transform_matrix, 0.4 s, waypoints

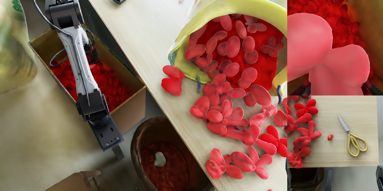R 273 -270 313, 47 1 -88, 1 -100 0, 98. L 91 612 -184, 7 32 -95, 97 -24 -1, 48. Camera 6 -60 753, 22 36 -91, 86 -51 0
right matrix: 0.882 0.013 0.471 0.273 0.010 -1.000 0.007 -0.270 0.471 -0.001 -0.882 0.313; gripper: 0.098
left matrix: 0.225 0.972 0.072 0.091 0.918 -0.236 0.317 0.612 0.325 -0.006 -0.946 -0.184; gripper: 0.048

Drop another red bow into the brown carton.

right matrix: 0.882 0.012 0.471 0.273 0.010 -1.000 0.007 -0.270 0.471 -0.001 -0.882 0.313
left matrix: 0.225 0.972 0.072 0.091 0.919 -0.236 0.315 0.612 0.324 -0.005 -0.946 -0.184; gripper: 0.098
